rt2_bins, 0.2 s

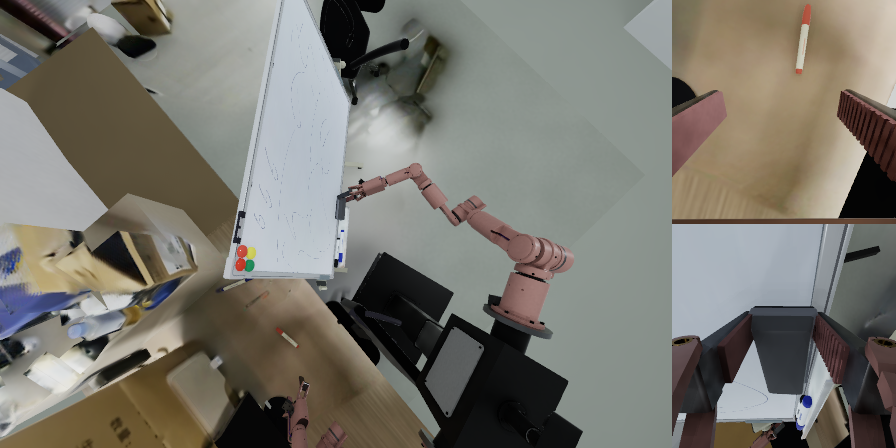R 626 -337 201, 62 71 -32, -38 -8 -92, 46. L 393 433 229, 29 -2 -96, 0 -100 2, 81. Camera 531 -131 1224, 6 -9 -99, -86 -51 -1

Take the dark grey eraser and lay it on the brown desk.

0 126 126 137 128 128 128 152 128 128 128 128 128 128 0
